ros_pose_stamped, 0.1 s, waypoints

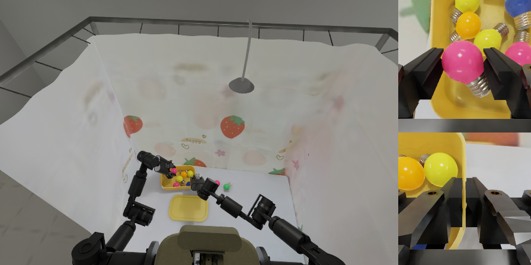R 575 81 44, 70 17 -70, 14 -99 -10, 2. L 581 225 102, 29 -35 -89, -95 -16 -25, 42. Camera -85 19 1225, 67 4 -74, 5 -100 0
right_pose: {position: {x: 0.5751, y: 0.0812, z: 0.0439}, orientation: {x: -0.920, y: -0.046, z: -0.381, w: 0.073}}
right_gripper: {position: 0.0025}
left_pose: {position: {x: 0.5806, y: 0.2254, z: 0.1021}, orientation: {x: 0.726, y: -0.645, z: 0.233, w: 0.037}}
left_gripper: {position: 0.0424}

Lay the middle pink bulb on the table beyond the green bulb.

right_pose: {position: {x: 0.5753, y: 0.0816, z: 0.0441}, orientation: {x: -0.922, y: -0.049, z: -0.376, w: 0.075}}
right_gripper: {position: 0.0000}
left_pose: {position: {x: 0.5765, y: 0.2220, z: 0.1173}, orientation: {x: 0.728, y: -0.644, z: 0.232, w: 0.034}}
left_gripper: {position: 0.0387}
